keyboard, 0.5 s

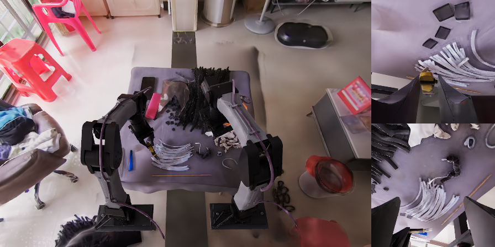R 96 731 404, 13 99 11, 44 4 -90, 86. L -179 825 377, 9 98 -15, 84 0 54, 23. Camera 886, -1 86 51, 100 1 0

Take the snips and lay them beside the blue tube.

L> a32 f16 s15 k1 e15 l1 x15
